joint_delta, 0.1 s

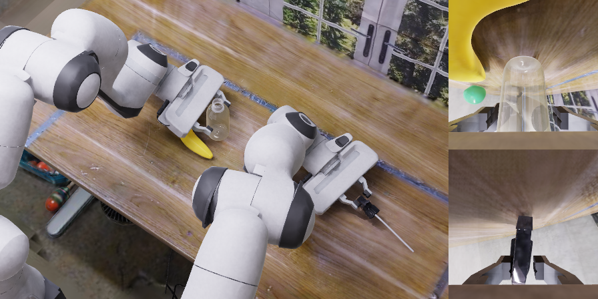R joints 14 66 2 -72 -64 80 23, 627 -281 56, -21 -96 -18, 94 -25 24, 25. L joints 4 47 0 -102 -80 109 12, 618 126 72, 9 -93 -36, 100 9 0, 77. Camera -155 -428 1438, 44 30 -85, 57 -82 0

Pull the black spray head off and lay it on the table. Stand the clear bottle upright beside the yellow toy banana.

R503503501507501495498502 L503497502498504496499501
